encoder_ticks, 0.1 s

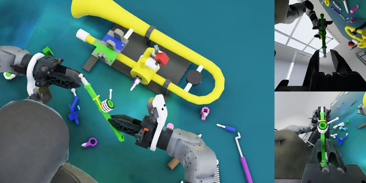R joints -19 -49 2 -20 79 60 51, 189 -40 194, -3 100 -4, 71 0 -70, 10. L joints -27 57 1 -10 88 -61 49, 227 60 230, 5 -100 5, 71 1 -71, 28. Camera 6 -175 949, 33 14 -93, 40 -92 0
1830,1496,2066,1823,2948,2733,2627,10,1738,2702,2056,1931,3053,1358,2602,28

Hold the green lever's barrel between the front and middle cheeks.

1830,1496,2066,1823,2948,2733,2627,0,1719,2679,2038,1926,3035,1357,2562,27
